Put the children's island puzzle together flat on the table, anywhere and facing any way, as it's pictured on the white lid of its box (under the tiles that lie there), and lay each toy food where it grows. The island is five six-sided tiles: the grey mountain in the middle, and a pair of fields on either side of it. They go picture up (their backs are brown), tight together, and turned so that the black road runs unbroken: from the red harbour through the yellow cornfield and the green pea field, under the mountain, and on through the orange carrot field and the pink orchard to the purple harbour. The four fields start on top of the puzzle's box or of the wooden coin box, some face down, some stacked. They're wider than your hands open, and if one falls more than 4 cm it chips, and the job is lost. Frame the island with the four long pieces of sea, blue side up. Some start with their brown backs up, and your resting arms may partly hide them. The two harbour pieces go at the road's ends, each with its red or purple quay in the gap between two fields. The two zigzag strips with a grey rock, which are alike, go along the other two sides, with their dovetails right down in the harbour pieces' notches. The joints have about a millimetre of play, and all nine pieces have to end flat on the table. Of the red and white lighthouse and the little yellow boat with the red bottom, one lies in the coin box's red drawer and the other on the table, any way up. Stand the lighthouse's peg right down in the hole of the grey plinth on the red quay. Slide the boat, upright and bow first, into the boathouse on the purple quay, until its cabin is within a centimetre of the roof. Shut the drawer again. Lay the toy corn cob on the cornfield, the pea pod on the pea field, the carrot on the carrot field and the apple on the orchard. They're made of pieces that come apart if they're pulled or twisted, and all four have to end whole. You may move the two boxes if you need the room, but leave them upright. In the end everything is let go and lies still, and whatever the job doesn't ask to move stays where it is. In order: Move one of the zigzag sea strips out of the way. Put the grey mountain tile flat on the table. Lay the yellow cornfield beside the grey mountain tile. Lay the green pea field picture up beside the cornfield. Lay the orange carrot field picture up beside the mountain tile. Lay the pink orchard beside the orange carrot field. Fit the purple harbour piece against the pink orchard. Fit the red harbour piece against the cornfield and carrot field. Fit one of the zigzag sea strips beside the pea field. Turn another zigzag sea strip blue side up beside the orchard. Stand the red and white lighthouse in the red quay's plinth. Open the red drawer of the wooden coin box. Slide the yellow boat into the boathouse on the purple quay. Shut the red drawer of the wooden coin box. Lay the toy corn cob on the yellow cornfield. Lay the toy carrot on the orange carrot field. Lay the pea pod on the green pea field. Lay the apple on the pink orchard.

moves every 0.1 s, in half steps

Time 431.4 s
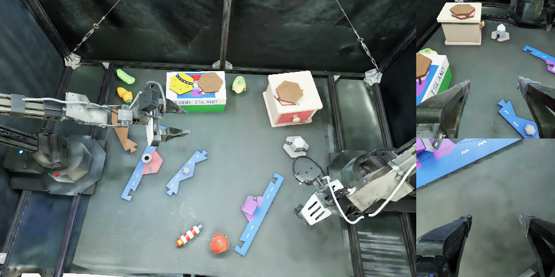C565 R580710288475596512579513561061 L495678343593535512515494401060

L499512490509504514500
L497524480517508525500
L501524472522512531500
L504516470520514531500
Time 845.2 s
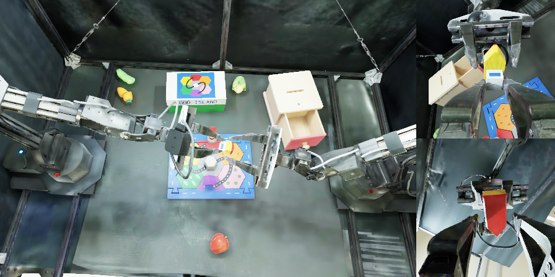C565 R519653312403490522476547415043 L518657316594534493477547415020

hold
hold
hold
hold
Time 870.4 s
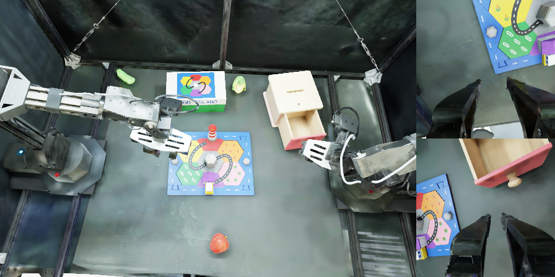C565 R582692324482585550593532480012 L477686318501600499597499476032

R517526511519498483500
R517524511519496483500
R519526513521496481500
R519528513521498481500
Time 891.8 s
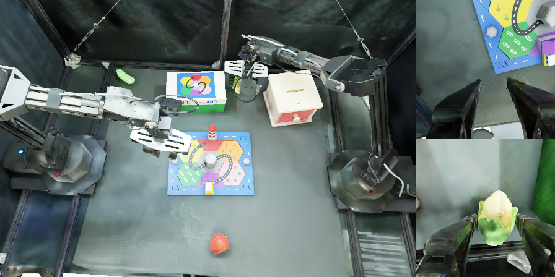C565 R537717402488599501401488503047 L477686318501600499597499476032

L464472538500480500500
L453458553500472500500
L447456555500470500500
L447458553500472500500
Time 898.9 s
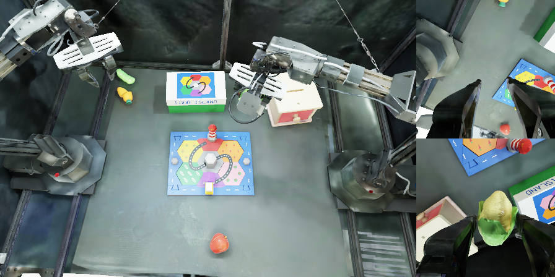C565 R537672358489599506409488539047 L438655359501600500586499551032

R471510474500504498500
R464510472500504498500
R463510474
R465514476498504498500
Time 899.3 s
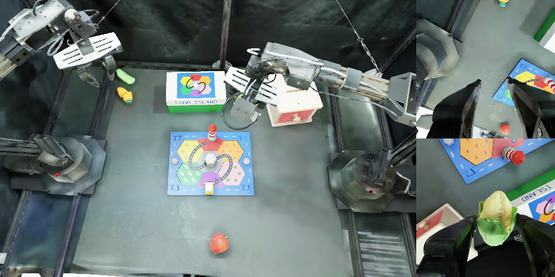C565 R533671353489599506410487541047 L438655359501600500586499551032

R465516478
R471516483498504498500
R467516486
R463516486500504496500
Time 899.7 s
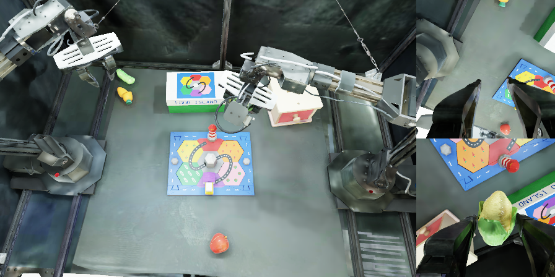C565 R529671351488599506411487543047 L438655359501600500586499551032

R457516484500504496500
R457516482500504498500
R457514482
R459514484498504498500
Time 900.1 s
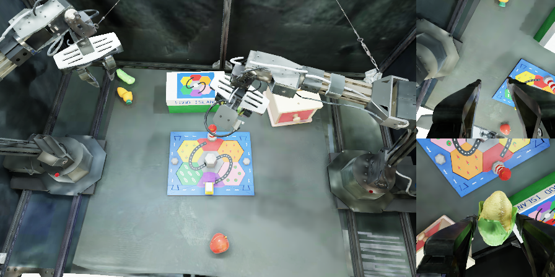C565 R524671348489599507412487546047 L438655359501600500586499551032

R459514484498504496500
R465516488
R465516486500504498500
R461516486
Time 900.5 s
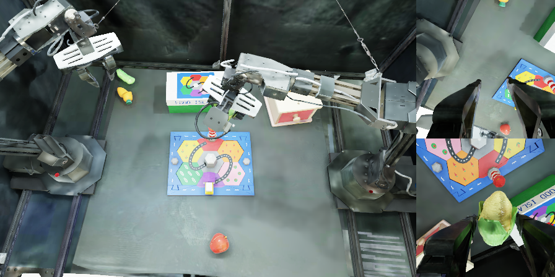C565 R519671346489599507413487548047 L438655359501600500586499551032

R459518486500504498500
R457518484
R457516486500504498500
R457518486500506498500
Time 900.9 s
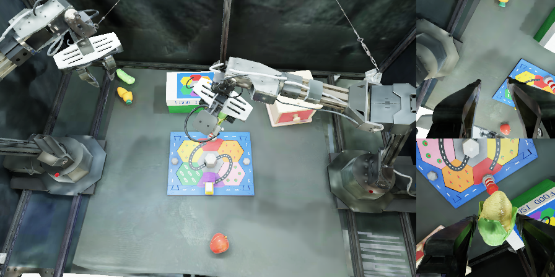C565 R514672344490599507415487550047 L438655359501600500586499551032

R457516486
R465516488
R467520488500504498500
R465524486
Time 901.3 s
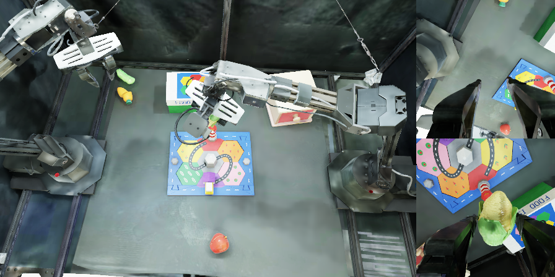C565 R509672343490599507416488553047 L438655359501600500586499551032

R461526484498504498500
R461526484500504498500
R459528484500504498500
R459526484500504500500
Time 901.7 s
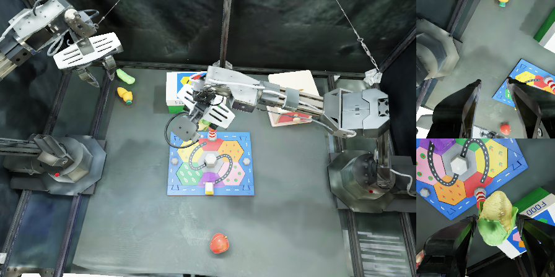C565 R504675341490599508417488555047 L438655359501600500586499551032

R461526484
R469522488500504500500
R475528489
R475534489500504498500
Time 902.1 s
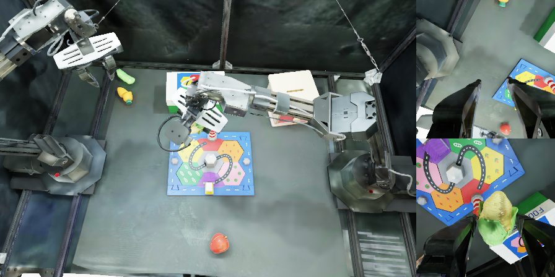C565 R500677340490599508419488557047 L438655359501600500586499551032

R473538489
R473542487500504500500
R473542487500504500500
R473542489500506500500
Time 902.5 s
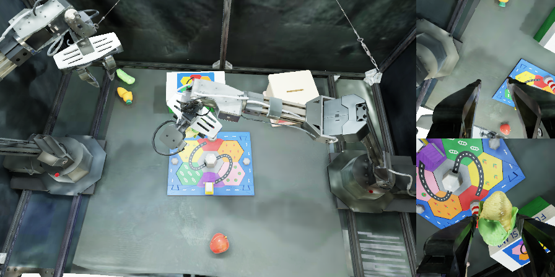C565 R497682339491599508420488559047 L438655359501600500586499551032

R473540489
R480530491
R483532491500502500500
R486536495500504500500
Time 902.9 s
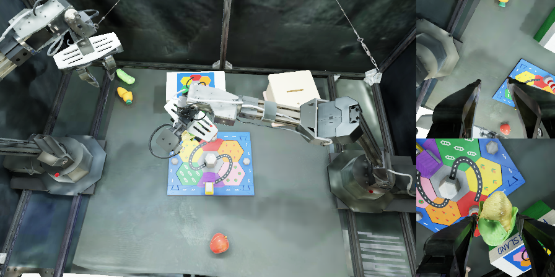C565 R495686338491599508422488561047 L438655359501600500586499551032

R488546493500504500500
R492554492500504498500
R492554492500504498500
R491554490500504498500
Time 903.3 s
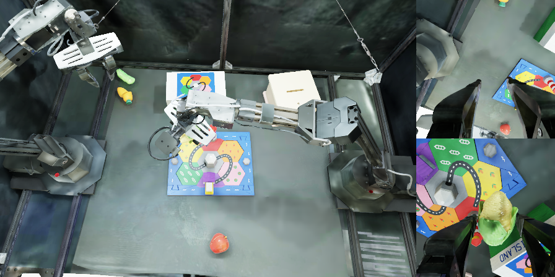C565 R494691338490599508424487563047 L438655359501600500586499551032

R492554492500504498500
R493544490
R496546492500504496500
R496548492
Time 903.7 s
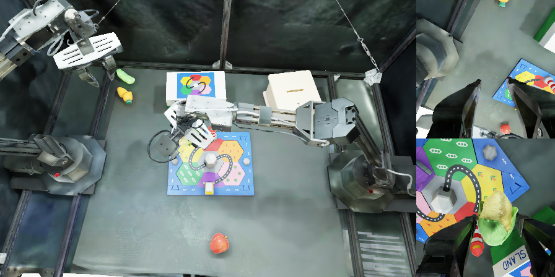C565 R493696338490599509425487565047 L438655359501600500586499551032

R498554492500504496500
R498552492
R498550492500504498500
R496546494
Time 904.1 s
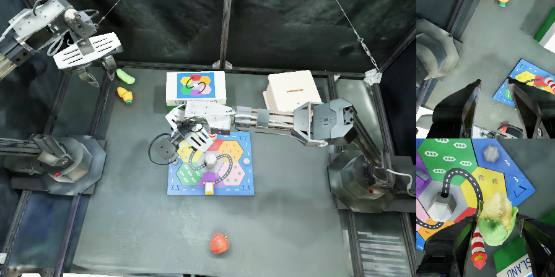C565 R493701338491599509427487567047 L438655359501600500586499551032

R496542494
R498542494500502496500
R498540494
R500534492
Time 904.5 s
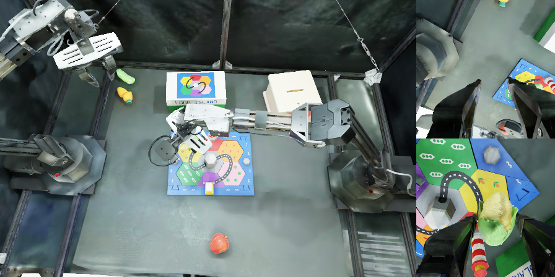C565 R493705338491599509428487568047 L438655359501600500586499551032

R500532492
R500532492
R498534492
R498532492
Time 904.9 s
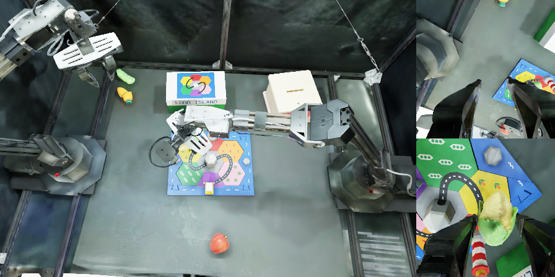C565 R493707338491599509428487568047 L438655359501600500586499551032

R498532492
R500532492
R500530492
R500530492
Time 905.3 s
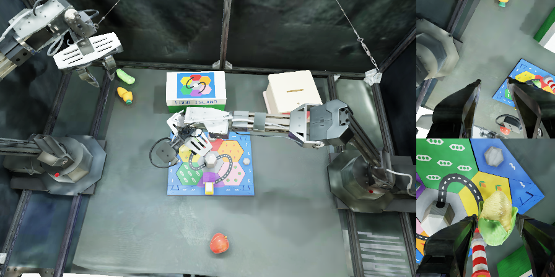C565 R493709338491599509428487568047 L438655359501600500586499551032

R498530492
R498528492
R500528492
R500530492
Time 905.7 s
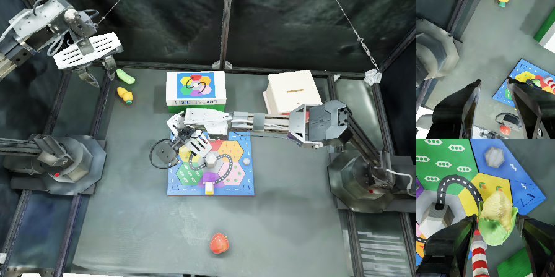C565 R493710338491599509428487568047 L438655359501600500586499551032

R500528492
R500528492
R500528492
R500528492
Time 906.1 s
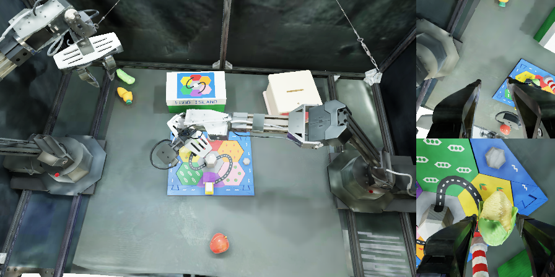C565 R493712338491599509428487568047 L438655359501600500586499551032

R500526492500502498514
R498522492500502498513
R500520492500500498509
R498520492
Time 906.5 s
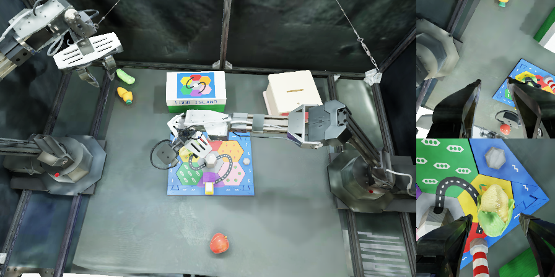C565 R493712338491599509429487569059 L438655359501600500586499551032

R498520492
R500516492
R500508496
hold
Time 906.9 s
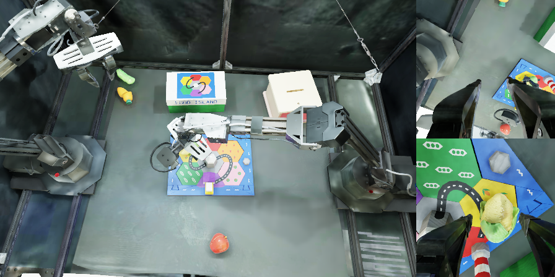C565 R493714337492599509428488568059 L438655359501600500586499551032

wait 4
R500494500
R500488500
R500482500
R500476500
R500452498
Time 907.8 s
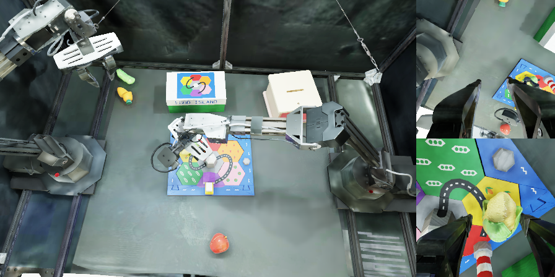C565 R494715337494599509428490569059 L438655359501600500586499551032

R502424496
R517396489
R531380484498498506500
R561384477498496504500
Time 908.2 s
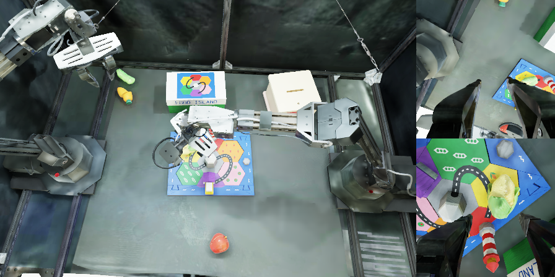C565 R499702336495600508428490569059 L438655359501600500586499551032

R589402471496496500500
R573426476
R549450481
R533466488
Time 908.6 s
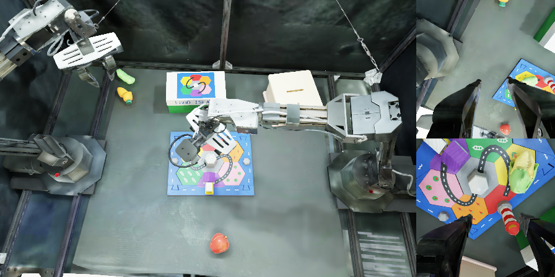C565 R510692333496600507428492569059 L438655359501600500586499551032

R529470488
R527468489498496502500
R527468489
R529470488
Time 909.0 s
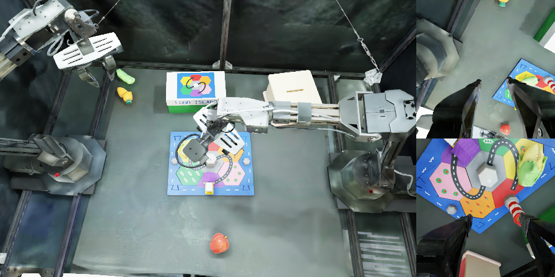C565 R515689331496600506428493568059 L438655359501600500586499551032

R525472489
R525474489
R525472489498496502500
R527472489
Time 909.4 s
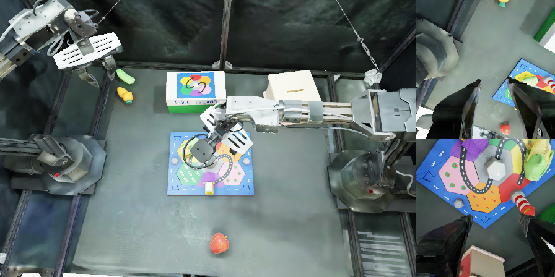C565 R520686330496600506427493568059 L438655359501600500586499551032

R529474488
R531474488500496500500
R531474488
R531476488
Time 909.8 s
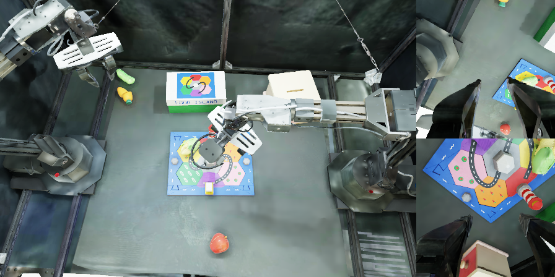C565 R525683328496600506427493568059 L438655359501600500586499551032

R528478491
R526478491498496500500
R528478491
R532478490
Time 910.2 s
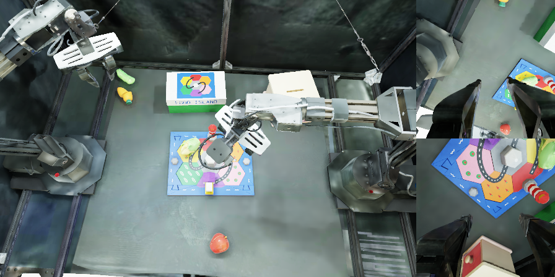C565 R530680327496600505426494567059 L438655359501600500586499551032

R531478488
R531478488
R529480486498496500500
R529480488
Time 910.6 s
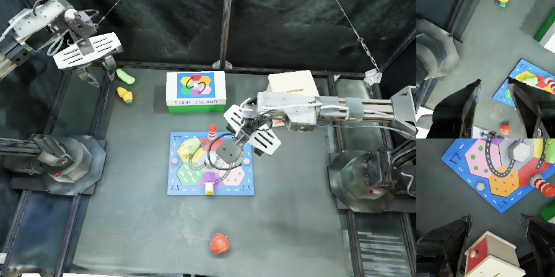C565 R535677326496600505426494567059 L438655359501600500586499551032

R527484489
R527484489498496498500
R529484488
R531482488
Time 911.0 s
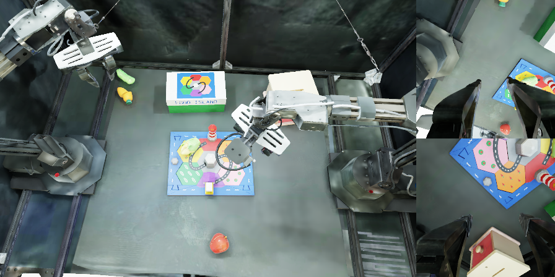C565 R539674324497600504426495567059 L438655359501600500586499551032

R531482488
R531482488
R529484488498496498500
R529484488
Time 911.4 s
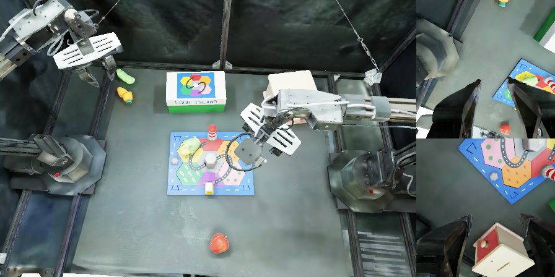C565 R545671323497600504425495566059 L438655359501600500586499551032

R527488489
R528486491
R527488489
R529486488498496498500
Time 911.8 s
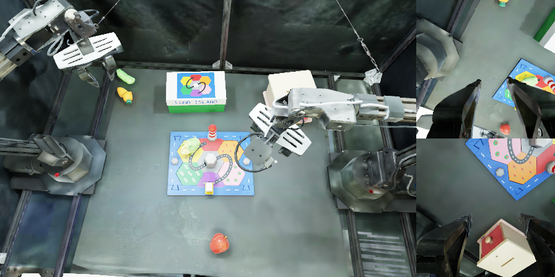C565 R549668322497600503425495566059 L438655359501600500586499551032

R529486488
R531486488
R531488488498496496500
R531488488
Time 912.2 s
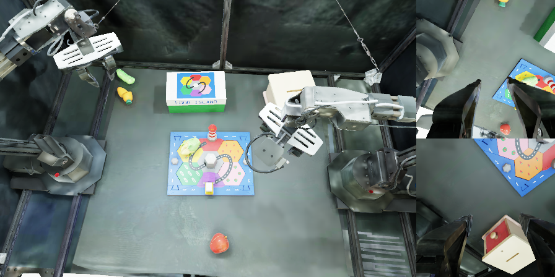C565 R554665320498600503425496566059 L438655359501600500586499551032

R528490491
R525490489
R527490489
R529488488498496496500
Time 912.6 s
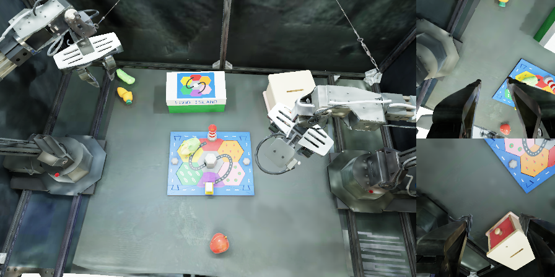C565 R559663319498600503424497565059 L438655359501600500586499551032

R530488490
R529490488
R529490488
R529490488
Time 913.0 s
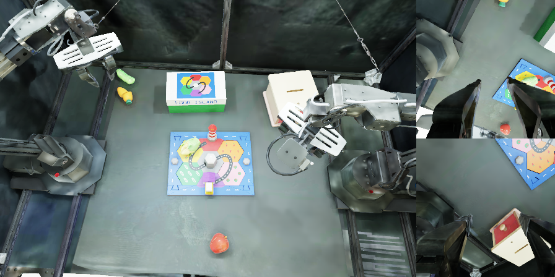C565 R564660317498600502423497564059 L438655359501600500586499551032

R525492489496498496500
R524492491
R522494491
R520494493
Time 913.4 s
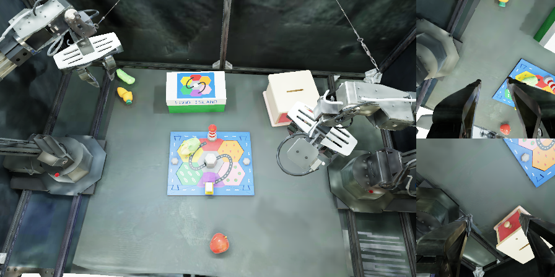C565 R569658316498600501423498564059 L438655359501600500586499551032

R518496493
R516498493
R516500491
R514500491
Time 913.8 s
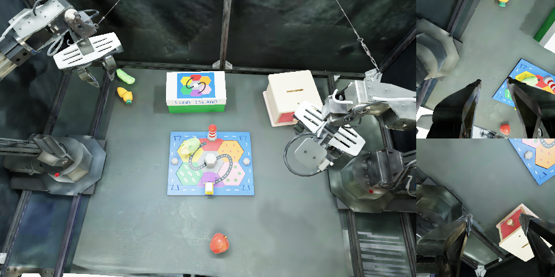C565 R572656315498600501423498564059 L438655359501600500586499551032

R512500493
R510500495
R508500496
R508502494
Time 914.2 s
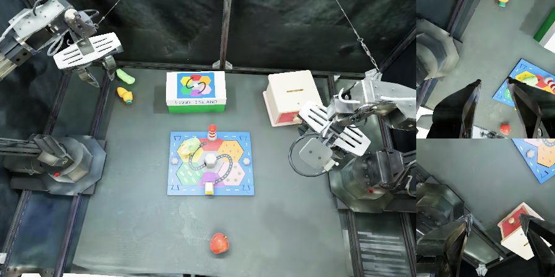C565 R573655315498600501423498564059 L438655359501600500586499551032

R508502494498498494500
R508502494498498494500
R506502496
R506500496
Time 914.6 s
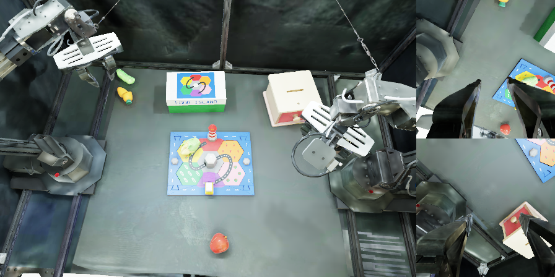C565 R575655315499600501423499564059 L438655359501600500586499551032

R506502496
R506502494
R506502494
R506502494
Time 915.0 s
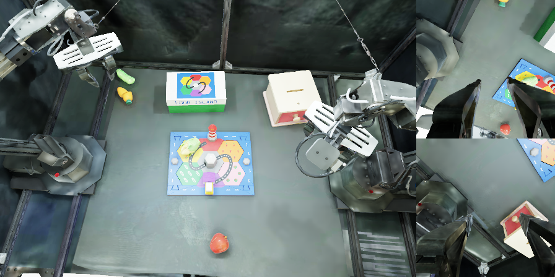C565 R576654314499600501423498564059 L438655359501600500586499551032

R506502496
R504504496
R502504496
R500506496
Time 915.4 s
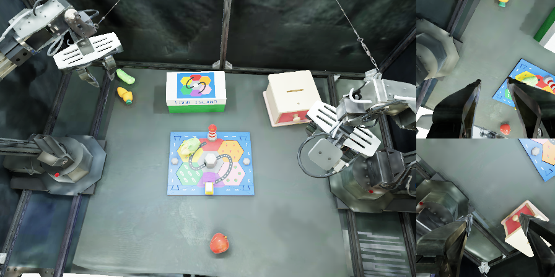C565 R577653314499600501423499563059 L438655359501600500586499551032

R500506498
R500506498
R498508498
R498506498
R498506498
R498504498
hold
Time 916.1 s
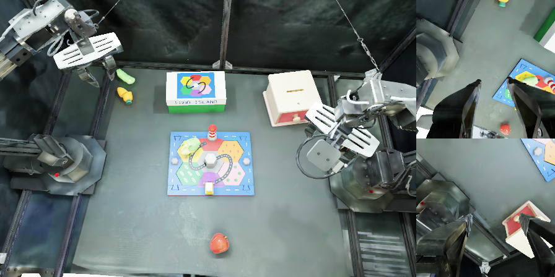C565 R577654313500600500423500563059 L438655359501600500586499551032

hold
L497526514500500500505
L496550530500498500505
L494558534
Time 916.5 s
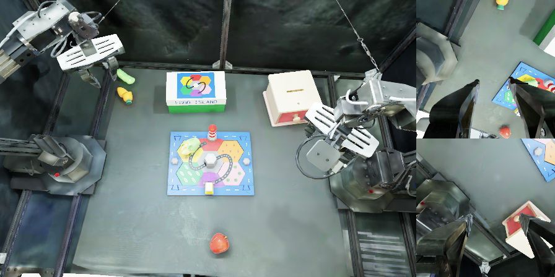C565 R577654313500600500423500563059 L438659362501600501586499550036

L492564536498498500505
L492570538498498500505
L494562536
L494564536500498500505
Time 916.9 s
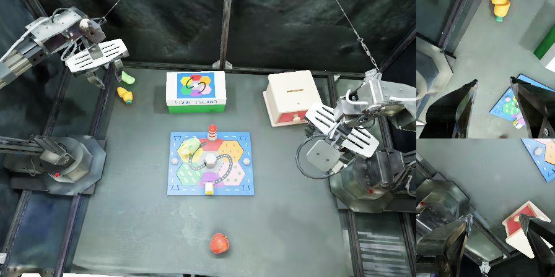C565 R577654313500600500423500563059 L437670369501600500586499551041

L494568538500498500505
L492564536
L492564536500496500505
L490568539500498500505
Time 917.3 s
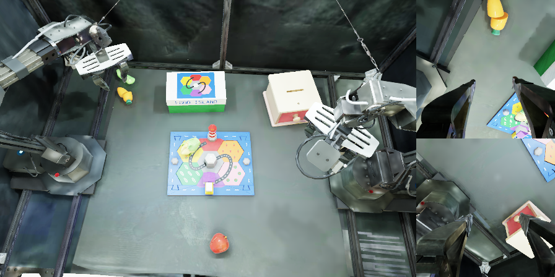C565 R577654313501600500423500563059 L437682376501600500586499551047

L492562534
L492564536500498500505
L492564534500498500505
L492558534
